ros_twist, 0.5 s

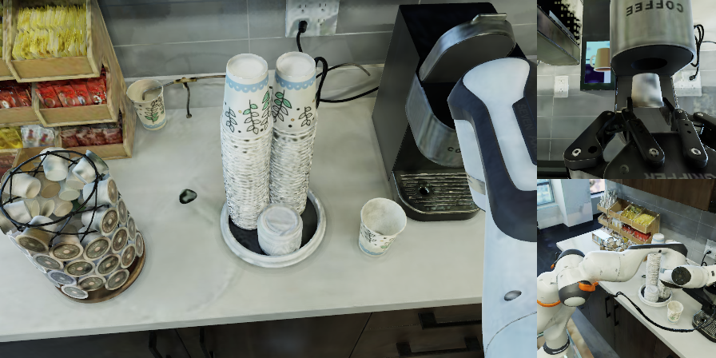R 728 -341 360, 89 4 -46, -4 100 2, 44. Camera 147 -7 850, 60 3 -80, 4 -100 -1

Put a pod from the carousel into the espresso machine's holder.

twist: {linear: {x: 0.001, y: 0.001, z: 0.001}, angular: {x: 0.00, y: 0.00, z: 0.00}}
gripper: {position: 0.003}
